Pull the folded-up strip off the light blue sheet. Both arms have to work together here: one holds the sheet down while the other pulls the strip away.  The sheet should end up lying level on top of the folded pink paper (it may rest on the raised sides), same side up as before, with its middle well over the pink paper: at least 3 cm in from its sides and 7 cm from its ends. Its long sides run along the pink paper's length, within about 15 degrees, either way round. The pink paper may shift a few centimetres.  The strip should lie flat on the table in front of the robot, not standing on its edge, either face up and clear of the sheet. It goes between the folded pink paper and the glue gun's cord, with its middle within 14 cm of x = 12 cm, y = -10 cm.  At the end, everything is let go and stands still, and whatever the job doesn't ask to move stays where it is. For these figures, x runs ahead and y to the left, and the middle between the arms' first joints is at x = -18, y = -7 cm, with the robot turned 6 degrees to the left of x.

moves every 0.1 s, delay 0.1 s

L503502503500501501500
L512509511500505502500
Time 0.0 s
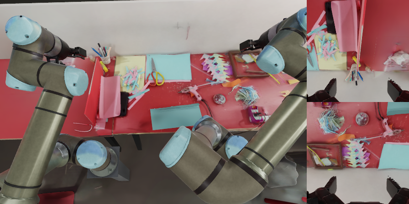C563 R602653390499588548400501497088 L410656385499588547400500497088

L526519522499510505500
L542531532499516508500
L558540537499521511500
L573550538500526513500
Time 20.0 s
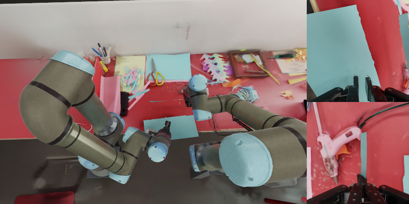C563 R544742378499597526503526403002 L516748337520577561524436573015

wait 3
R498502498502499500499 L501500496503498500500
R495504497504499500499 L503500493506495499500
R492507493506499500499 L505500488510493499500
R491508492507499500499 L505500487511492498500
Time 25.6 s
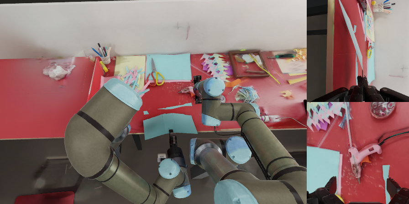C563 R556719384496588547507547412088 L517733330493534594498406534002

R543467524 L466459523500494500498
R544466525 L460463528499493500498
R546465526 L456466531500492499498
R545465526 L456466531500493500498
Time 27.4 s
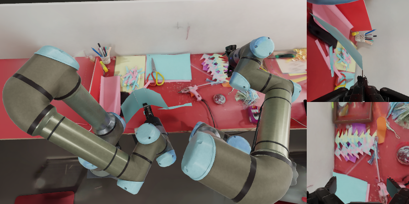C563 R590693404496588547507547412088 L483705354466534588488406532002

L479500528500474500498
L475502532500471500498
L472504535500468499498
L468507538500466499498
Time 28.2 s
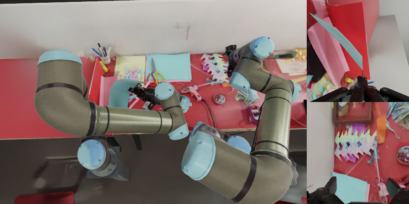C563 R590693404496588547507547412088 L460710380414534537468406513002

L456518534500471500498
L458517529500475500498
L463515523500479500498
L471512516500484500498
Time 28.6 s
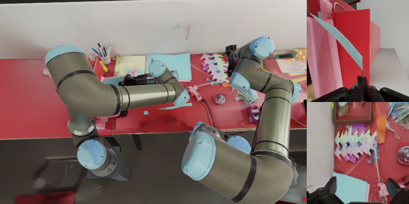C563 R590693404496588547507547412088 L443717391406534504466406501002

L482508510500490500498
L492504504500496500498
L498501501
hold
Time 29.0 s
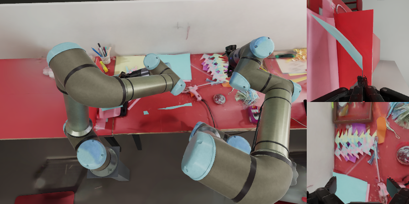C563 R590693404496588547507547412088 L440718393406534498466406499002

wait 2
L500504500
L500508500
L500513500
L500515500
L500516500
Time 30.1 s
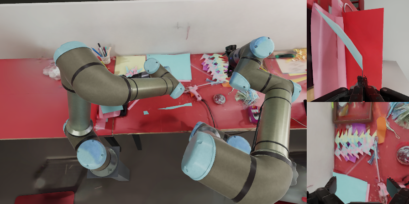C563 R590693404496588547507547412088 L440727393406534498466406499002

L500516501
L500516500
L500516500
L500516500
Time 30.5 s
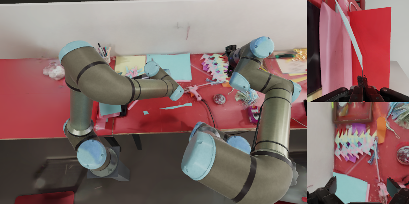C563 R590693404496588547507547412088 L440734393406534498466406499002

L500516500
L500514500
L500512500
L499509500500500493514
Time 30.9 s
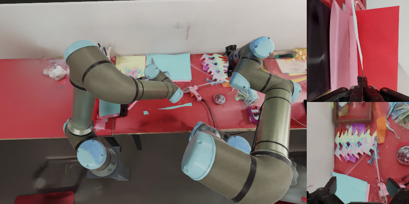C563 R590693404496588547507547412088 L440738393406534498466406499002

L499507500500500486513
L498503500500500480528
L497502500500500479516
L496503500500500478524
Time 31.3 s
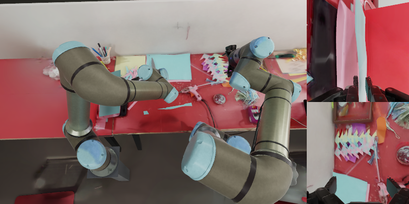C563 R590693404496588547507547412088 L439740393415553498447415499029

L497505500500500478511
L499508500500500478509
L501509500500500479500
L506507500500500483500
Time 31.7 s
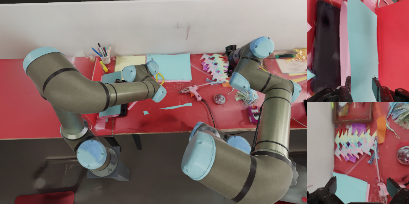C563 R590693404496588547507547412088 L439743393436576499424436498040

L510504500500500487500
L514501500500500493500
L514500500500500497500
L515499501
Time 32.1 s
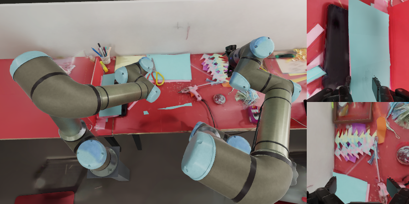C563 R590693404496588547507547412088 L443744393443582499418443498040

L515499500
L512496500
L508493500
L508484500500501499500
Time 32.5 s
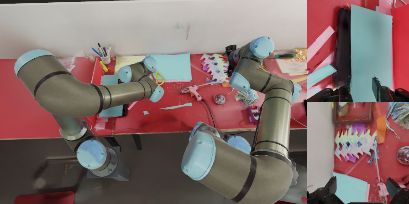C563 R590693404496588547507547412088 L447743393442582499418442498040

L512475501
L517463501500504497514
L518456501500505497514
L520449500500508495530
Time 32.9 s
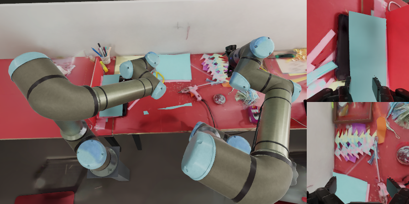C563 R590693404496588547507547412088 L452731393445583501417445502053

L520446500500509494518
L519449501499509494528
L516454501499508494515
L512468501499505496516
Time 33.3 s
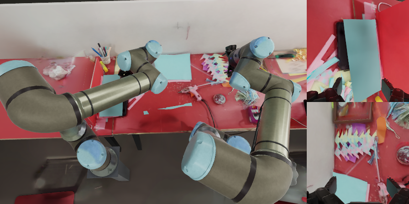C563 R590693404496588547507547412088 L459713394451587506414451511082

L508478500500504497505
L504490500500502499505
L502495500
hold
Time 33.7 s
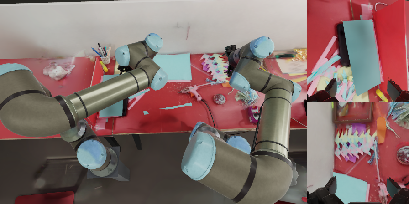C563 R590693404496588547507547412088 L461707394454588507413453514087

hold
hold
hold
hold
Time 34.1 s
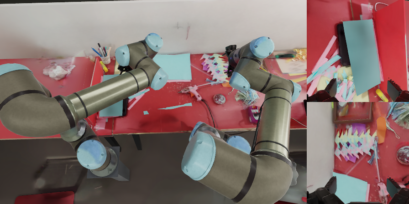C563 R590693404496588547507547412088 L461707394454588507413453514087

hold
hold
hold
hold
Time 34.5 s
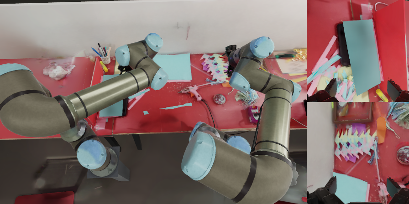C563 R590693404496588547507547412088 L461707394454588507413453514087

hold
hold
hold
hold
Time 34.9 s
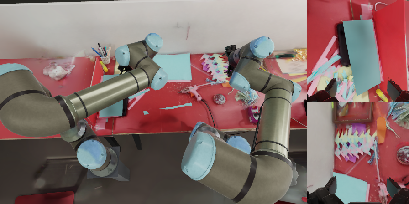C563 R590693404496588547507547412088 L461707394454588507413453514087

done
